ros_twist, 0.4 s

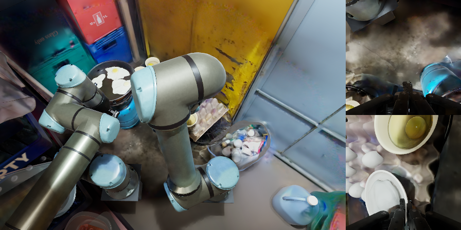R 418 11 279, 37 -26 -89, -71 54 -45, 4. L 241 233 477, 11 -13 -99, 46 89 -7, 0. Camera -165 -46 1232, 48 3 -88, 2 -100 -2

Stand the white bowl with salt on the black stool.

right_twist: {linear: {x: 0.113, y: -0.132, z: 0.074}, angular: {x: 0.01, y: -0.07, z: 0.63}}
right_gripper: {position: 0.000}
left_twist: {linear: {x: 0.000, y: 0.000, z: 0.000}, angular: {x: 0.00, y: 0.00, z: 0.00}}
left_gripper: {position: 0.000}
